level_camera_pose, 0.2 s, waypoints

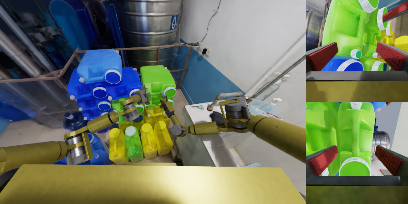R 83 612 601, -34 1 94, -2 -100 0, 83. L -29 574 593, 28 57 77, 28 72 -64, 83. Base. Camera 1419, 1 75 66, 100 -2 0
R521653400466501594498400500083 L493643398528557577528572436083 B500500500

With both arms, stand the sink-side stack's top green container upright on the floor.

L499645401533551579516580442083
